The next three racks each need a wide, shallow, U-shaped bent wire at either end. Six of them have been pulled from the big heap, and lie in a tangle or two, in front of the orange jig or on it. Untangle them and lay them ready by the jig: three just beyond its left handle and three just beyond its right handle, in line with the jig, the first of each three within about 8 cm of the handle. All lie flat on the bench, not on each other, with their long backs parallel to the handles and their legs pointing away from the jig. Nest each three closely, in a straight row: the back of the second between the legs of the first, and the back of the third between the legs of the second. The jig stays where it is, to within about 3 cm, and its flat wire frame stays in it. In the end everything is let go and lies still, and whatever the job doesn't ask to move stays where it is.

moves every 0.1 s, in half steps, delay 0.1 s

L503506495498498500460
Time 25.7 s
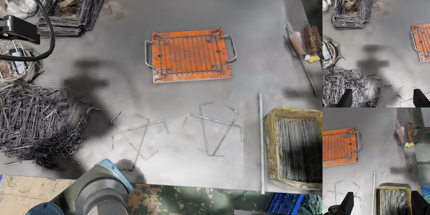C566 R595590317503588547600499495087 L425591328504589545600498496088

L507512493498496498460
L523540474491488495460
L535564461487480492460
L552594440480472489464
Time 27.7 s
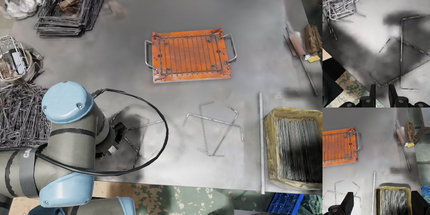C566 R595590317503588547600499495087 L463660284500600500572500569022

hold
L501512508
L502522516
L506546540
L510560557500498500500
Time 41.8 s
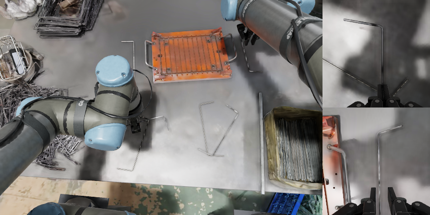C566 R584669394505600499600495506022 L476671313500600499478501597003

R476438404502518502500 L455418594502576498497
R469472371502524502500 L439456624500600498497
R466486364502526502500 L437478633500608500497
R465496358502526502500 L435498637500614500497
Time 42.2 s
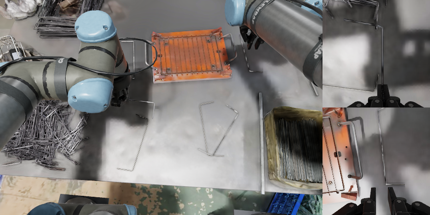C566 R579662374504600499600496493022 L467660332500600499532501595003

R467496357502526502500 L433498637502614500497
R467496357503526504500 L433498637500612500497
R465496358502526502500 L433498637500612500497
R465496358501526504500 L439500624500602500497
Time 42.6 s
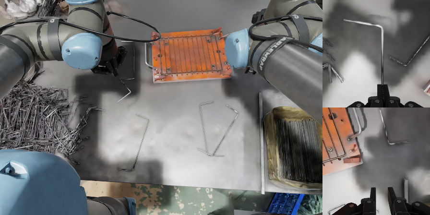C566 R573662344503600500597497475022 L454660360500600500590500543003

R465496358500526502500 L445500609500592500497
R467496357501528504500 L466500570500558500497
R465496358502528502500 L480498541500534500497
R467498355502526502500 L494500513500510500497
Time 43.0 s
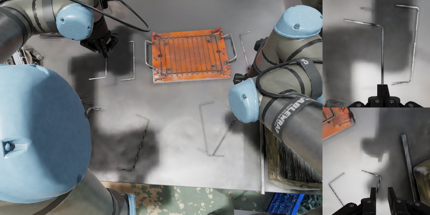C566 R567662322501600500592499460022 L448660371500600500599500510003

R467498355500526502500 L497498508
R471498371500524502500
R473498385500522502500
R481500426500514502500
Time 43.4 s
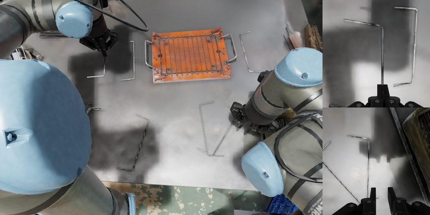C566 R562661298500600500585500447022 L447660372500600500600500508003

R489498455500508502500
R496498486
R499498492
hold
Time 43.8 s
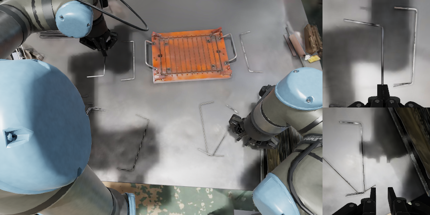C566 R560661292500600500583500444022 L447660372500600500600500508003

hold
R497510505 L505510507
R493520509 L508520513
R483542525 L519542534504500501497
R477554536 L527554547507498503497
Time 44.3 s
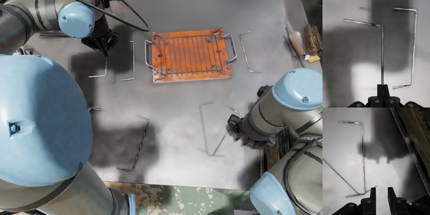C566 R559664294500600500583500444022 L449663375500600500600500508003

R472570545 L534570556507498505497
R472574545 L532574556505498505497
R481576533 L524576543
R485570522 L517572530
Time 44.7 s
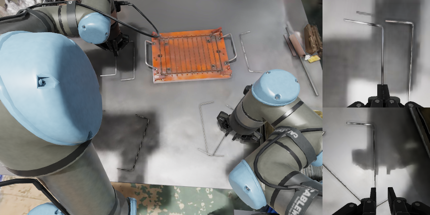C566 R555677302500600500583500444022 L454676384497600504600503509003

R495556509 L508558511
R497546505 L503550504
R500532500 L502534498
R498526500 L502528498
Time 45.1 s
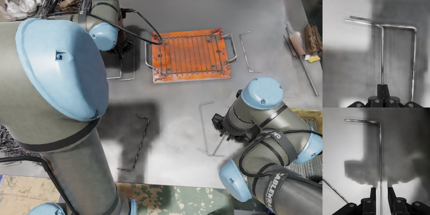C566 R554687303500600500583500444022 L455686386497600504600503509003

R498516500 L506516499
R498512500 L510512499
R500506500500500500494 L514506498
R500504500500500500494 L514504500
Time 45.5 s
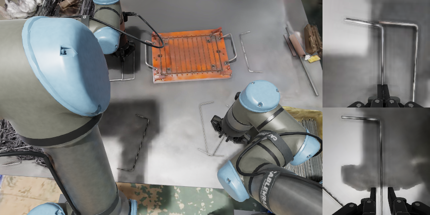C566 R554689303500600500583500444018 L457688386497600504600503509003

R500502502500500500495 L512502500
L508502501
hold
hold
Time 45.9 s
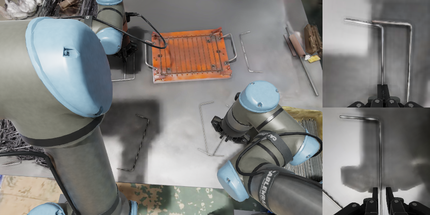C566 R554689303500600500583500444016 L459688386497600504600503509003

hold
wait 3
R498498500500500500484 L500500500502500502514
R498498500500500500484 L500500500502500502511
R500498498500500500486 L500500498500500500511
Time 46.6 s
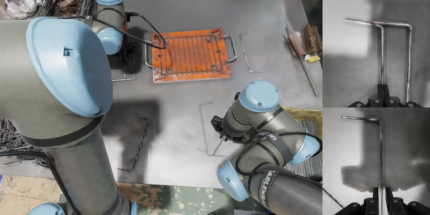C566 R554689303500600500583500444002 L458688386496600505599504509012

R500500500 L500500500500500500500
L500500500
hold
hold
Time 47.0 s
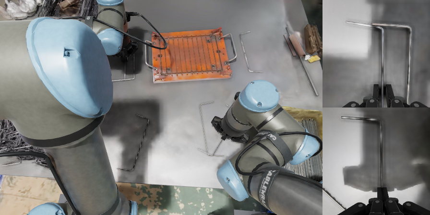C566 R554689303500600500583500444002 L458688386496600505599504509014

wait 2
R500492500 L500492498
R500482500 L500484498
R500446500 L500446498498500500508
R500418500 L500412502500500500508
R502386514500508500497 L505384491500502500508
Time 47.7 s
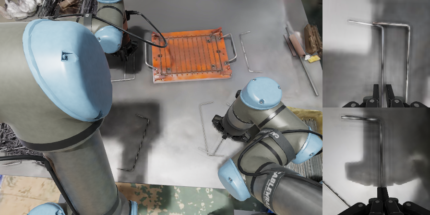C566 R554678303500600500583500444002 L458678386496600504599504509022

R505380523500518500497 L507382477
R511392563500546500497 L519404439500506500500
R518412592500566500497 L529430411500510498500
R525452626500588500497 L541468379498514498500
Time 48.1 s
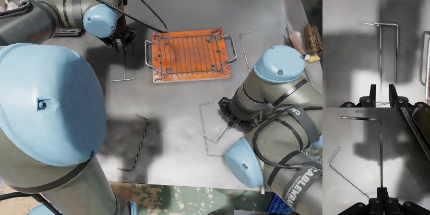C566 R556660316499600500562500422002 L462663374496600504600504505022

R526478634500594500497 L544484370498514498500
R527500640500600500497 L544498362498514498500
R525500642498598500497 L545496364500514498500
R527502640498598498497 L545496364498514498500
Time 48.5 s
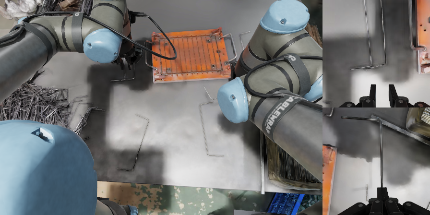C566 R560658341499600500506500400002 L470662350498600503600503496022

R527502640498598498497 L545496364498514500500
R526502638500598498497 L545498364498514498500
R527502640500598500497 L544498362498514498500
R527502640500598500497 L544498362498514498500
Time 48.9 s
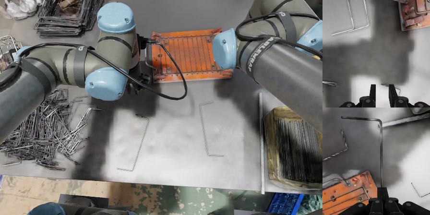C566 R564658363500600500454500411002 L477662328498600501599502489022

R527502640498600500497 L544498362498516498500
R527502640500600500497 L545498364498514498500
R527504640500598500497 L545498364498514498500
R524504624500588498497 L541498377498512498500
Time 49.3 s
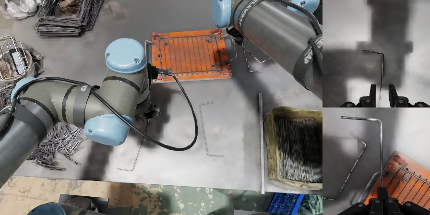C566 R569658389500600501411500455002 L485662304499600500598501480022

R520504610498580500497 L534500390500512498500
R514504571498552500497 L522500428500508498500
R510504543498530500497 L514500456
R504502512498508500498 L504500485
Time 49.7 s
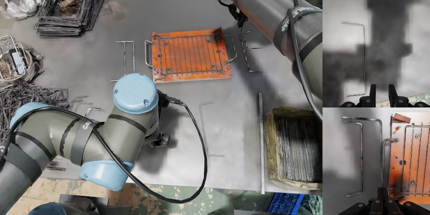C566 R572659404500600500400500491002 L490662289500600499597500474022

R501502504 L503500493
hold
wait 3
R512510498 L497508505
R522520497 L491518507
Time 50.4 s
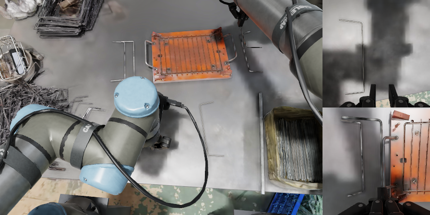C566 R572659404500600499400500492002 L490662288500600500597500474022

R553544492 L476540518502500500500
R575562487502500500497 L465556525
R593580484 L458570532504500499500
R591584485 L458576532
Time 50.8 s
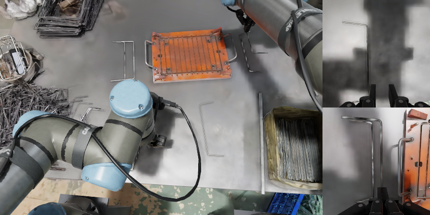C566 R583668403500600501400500492002 L485671292500600501597500474022

R569582488500500502497 L467574523
R549576491 L478572515502500500500
R519560495 L491558505
R510552499 L494548503
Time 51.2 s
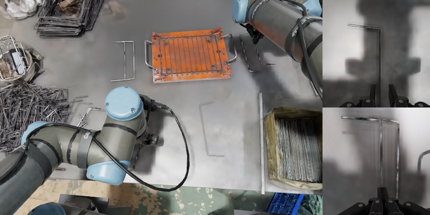C566 R593682401499600501400499492002 L481684296501600503597500474022

R500536500 L498532500
R500528498 L498526498
R496516499 L500516498
R492512497 L500512498
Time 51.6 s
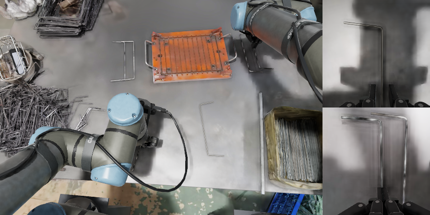C566 R593687401499600501400499492002 L481688296501600503597500474022

R488508498 L500506500500500500494
R488506498 L500506498500500500494
R490504497 L500504498500500500494
R492502499
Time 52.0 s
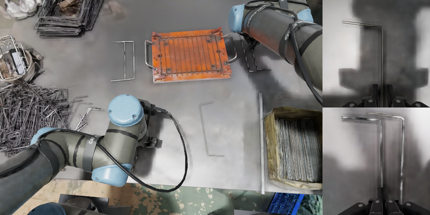C566 R591688401499600501400499492002 L481689296501600503597500474016

R496502499
hold
hold
hold
R498498500500500500514 L500500500498500500484
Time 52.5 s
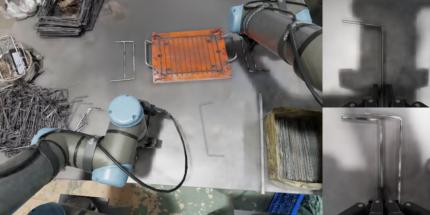C566 R591688400499600501400499492003 L481690296501600503597500474016

R498498500500500500511 L500500500500500500484
R500498500500500500511 L500500500500500500484
hold
hold
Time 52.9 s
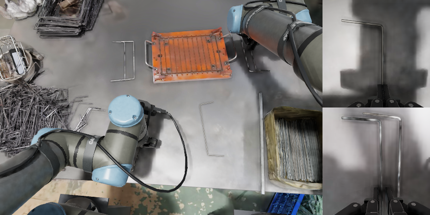C566 R591688400499600501400499492013 L481690296501600503597500474003

hold
R500490500 L500490500
R500482500 L500482500
R500446500502500500508 L500446502
R500418500500500500508 L501416504
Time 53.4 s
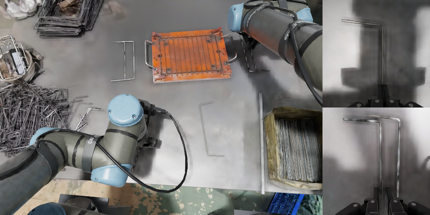C566 R591685400499600501400499492014 L481687295501600502597500474003

R493388491500500500507 L497384519
R485384482 L494378529500498500497
R459404452 L486392569500492500497
R439430428 L482412600498486500497
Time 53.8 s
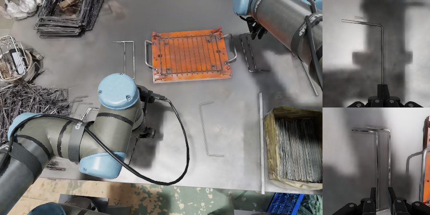C566 R588665397499600501400499492022 L480666300501600502597500475003

R419470401 L475452633498482500497
R416486395 L474478641498482500497
R411500392500498498500 L471498646498482500497
R411498392 L471498648498480500497
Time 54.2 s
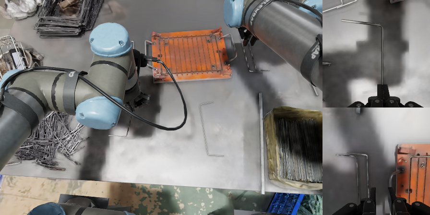C566 R573661379499600501400499492022 L475660325500600501599500486003

R411500392 L469500648498480500497
R413500391 L471500650500480500497
R411500392 L471500648500482500497
R411500392500498500500 L471500648498482500497
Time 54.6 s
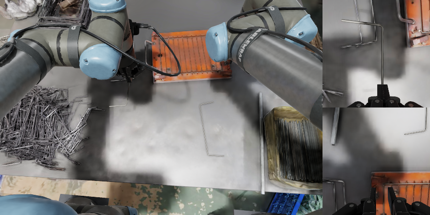C566 R558661359500600501400500491022 L470660351500600501600500498003

R411500390 L473502631498484500497
R413500391 L475502619498484500497
R413500391 L485500577500490500497
R411502392498498498500 L489500548498494500497
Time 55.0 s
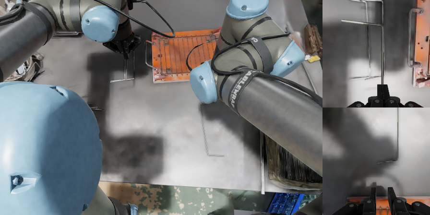C566 R542661340500600500400500491022 L466660373500600500600500508003

R421502400 L496500513
R428502411 L497500507
R455500442
R473502466
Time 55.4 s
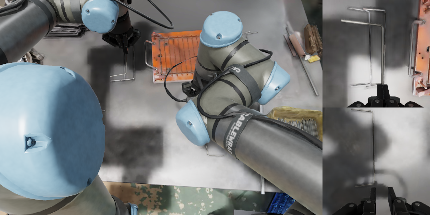C566 R528661324500600500401500490022 L466660375500600499600500508003

R494502489
R499502494
hold
hold
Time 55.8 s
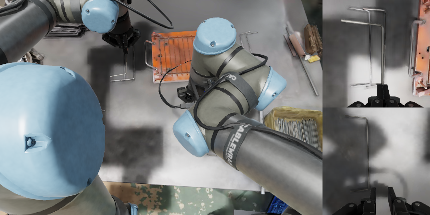C566 R528661322500600500401500490022 L466660375500600499600500508003

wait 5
R503510493 L491510507
R508520489 L481520511
R520540473502500502500 L455542527
R529554461 L436558536498498500497
R535570452504500501500 L422574544
